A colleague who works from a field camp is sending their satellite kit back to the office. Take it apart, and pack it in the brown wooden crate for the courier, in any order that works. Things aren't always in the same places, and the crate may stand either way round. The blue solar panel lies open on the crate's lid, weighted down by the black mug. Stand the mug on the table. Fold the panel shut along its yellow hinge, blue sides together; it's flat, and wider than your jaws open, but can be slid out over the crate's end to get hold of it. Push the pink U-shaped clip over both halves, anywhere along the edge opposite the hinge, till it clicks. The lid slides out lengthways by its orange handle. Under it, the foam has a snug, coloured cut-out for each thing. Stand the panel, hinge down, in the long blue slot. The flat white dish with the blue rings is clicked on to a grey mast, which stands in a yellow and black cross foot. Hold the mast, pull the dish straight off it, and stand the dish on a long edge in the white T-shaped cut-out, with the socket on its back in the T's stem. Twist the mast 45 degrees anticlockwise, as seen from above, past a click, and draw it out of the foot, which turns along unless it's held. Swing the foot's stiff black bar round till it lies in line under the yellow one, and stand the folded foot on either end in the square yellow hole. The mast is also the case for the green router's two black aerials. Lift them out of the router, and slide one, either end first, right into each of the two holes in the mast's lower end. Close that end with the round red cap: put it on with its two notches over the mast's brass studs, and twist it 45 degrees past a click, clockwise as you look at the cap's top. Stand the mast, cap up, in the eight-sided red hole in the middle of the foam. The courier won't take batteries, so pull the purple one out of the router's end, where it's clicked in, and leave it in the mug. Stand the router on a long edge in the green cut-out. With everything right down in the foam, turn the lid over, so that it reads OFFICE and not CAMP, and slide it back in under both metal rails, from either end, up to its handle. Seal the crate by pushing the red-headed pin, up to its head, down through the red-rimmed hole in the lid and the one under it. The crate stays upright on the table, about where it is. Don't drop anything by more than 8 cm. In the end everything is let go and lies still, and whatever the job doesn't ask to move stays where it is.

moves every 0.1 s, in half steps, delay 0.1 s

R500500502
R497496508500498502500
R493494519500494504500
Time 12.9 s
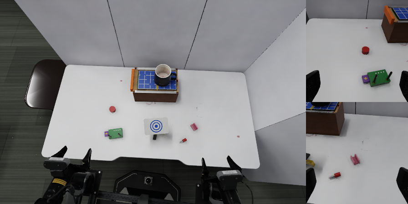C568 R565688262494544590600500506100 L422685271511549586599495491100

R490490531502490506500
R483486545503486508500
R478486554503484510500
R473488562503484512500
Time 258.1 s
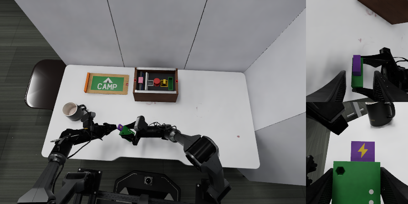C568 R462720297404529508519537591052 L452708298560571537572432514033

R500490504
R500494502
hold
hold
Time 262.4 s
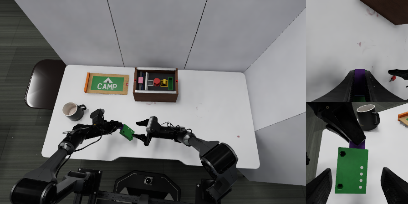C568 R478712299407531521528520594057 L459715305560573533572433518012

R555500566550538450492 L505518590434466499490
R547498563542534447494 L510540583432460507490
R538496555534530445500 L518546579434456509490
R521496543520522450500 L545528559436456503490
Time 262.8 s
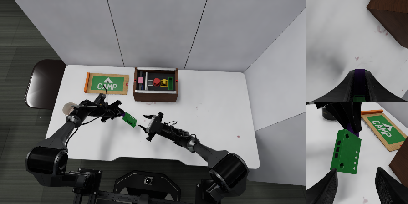C568 R487711309423543548546484587045 L460718322555582518564445554012

R508494529511516457500 L565508543434458497490
R492506523502510472500 L551496518454472495490
R480518522499506482500 L528494500474486498490
R483520515497502490500 L510494493490496501490
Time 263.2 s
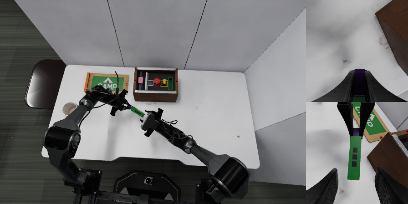C568 R487709315438552558548467581045 L468721330553585504549466581012

R490522507495500492500 L504494496
R498518500496500494500 L504494496
R498514498 L504496496
R498514498 L504496496
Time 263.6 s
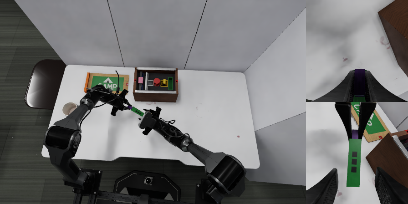C568 R486710317440554559548466581045 L469721330553585502548468582012

R498514498 L502496498
R498510498
R498506498
hold
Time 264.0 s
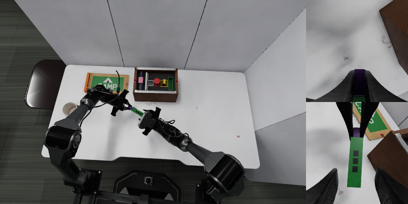C568 R486712316440555558548466581045 L469721329553585501548469582012

hold
hold
hold
R493508511500500502500
R483516517500502504500
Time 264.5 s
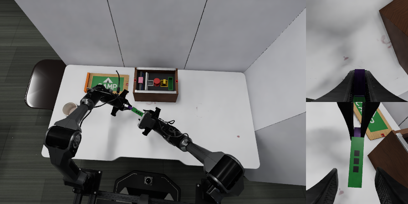C568 R485712316440556558548467581045 L469721329553585501548469582012

R476522524500502506500
R474520528503502508500
R472516528505502510500
R470516528505502510500
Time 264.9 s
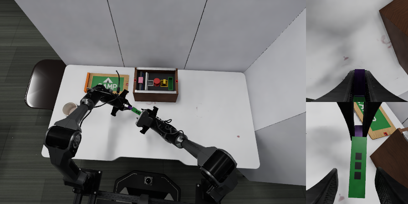C568 R482718320441556558549468581045 L469721329553585501548469582012

R480506522505502508500
R489498511504500506500
R494490504504500504500
R494490504
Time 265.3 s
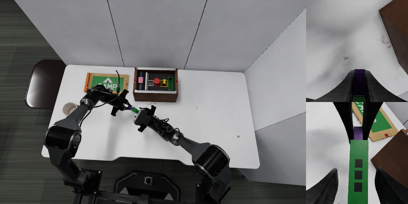C568 R480720322440555558550469581045 L469721329553585502548469582012

R496490504504498504460
R496490502502500504460
R498494502502500504471
R498494500502500502481
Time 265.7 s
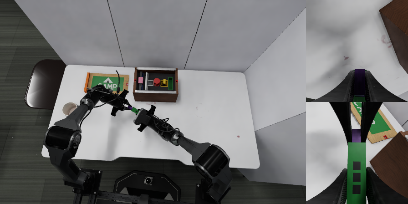C568 R479720323440554559550468580020 L469721329553585501548469582011

R498496500502500502480
R498496500500500502480
hold
hold
hold
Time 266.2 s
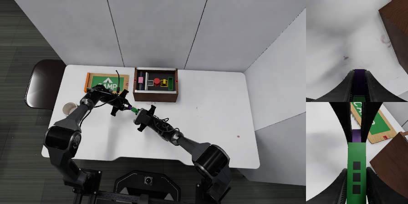C568 R479719323439553559551469580020 L469721329553585501548469582012

hold
R521536492491502491490 L485492519508496501490
R543576485480504479490 L471484538516492503490
R555592478474506476490 L463480547518490505490
R562608469470506470490 L456476553520488504490
R568614465466508470490 L456472557522486504490
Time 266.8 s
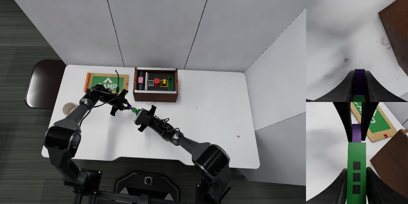C568 R481721323440555559551469580020 L467721331551586503548468582012

R563610463466508470490 L468468553522486502490
R546580471474506478490 L480476534516492501490
R525530490491502489490 L487494511506496502490
R516516495495500492490 L488500505502500502490
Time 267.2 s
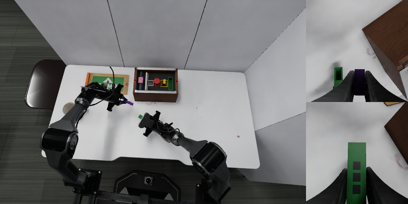C568 R488735318449569551549475583020 L463717337550585514544461581012

R517520491495498488490 L486500505504502504490
R523526490493500488490 L485500509504500504490
R529532488489502487490 L481498515506498506490
R520508495496502496490 L488502501498502502490
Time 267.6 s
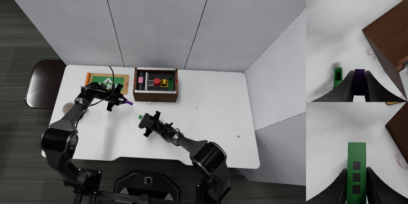C568 R488736317450570551548474584020 L462717337550586515544461581012

R508482501504502506490 L497506484490506497490
R499460508513500513490 L504510470482512495490
R491438515519498519490 L509514461477514492490
R487430517522498520490 L506512471484510495490
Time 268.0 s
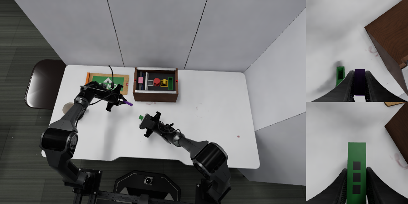C568 R488734317447567552548473583020 L463716335551585509546463581012

R487428517522498520490 L501510486490506497490
R495452512513500513490 L496508496
R503476508506500506490 L496508498
R508492503 L494508500
